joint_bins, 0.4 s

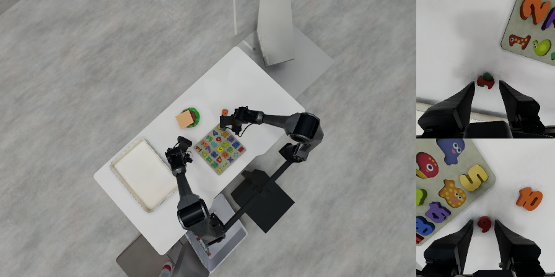R joints 22 114 -69 -2 50 -25, 332 -167 17, 0 0 -100, 76 -65 0, 40. L joints -19 123 -86 0 57 52, 397 183 30, 1 0 -100, -93 -37 -1, 49. Camera 290 79 943, 9 -8 -99, -66 -75 0

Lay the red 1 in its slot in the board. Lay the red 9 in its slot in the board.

129 128 128 127 128 129 90 129 128 128 126 128 131 111
